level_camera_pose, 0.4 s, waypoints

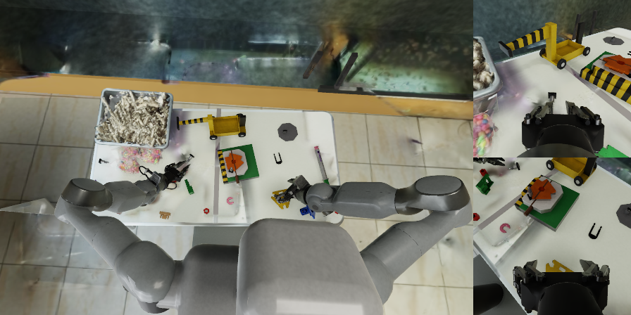R 216 1260 275, -30 91 29, 70 0 71, 89. L -219 1339 411, 48 60 64, 82 -3 -58, 28. Camera 1388, 1 95 31, 100 -1 0
R554815319470591529570500571089 L445835353548560564582497442028

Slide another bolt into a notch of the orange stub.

L442841357547558566581500442029
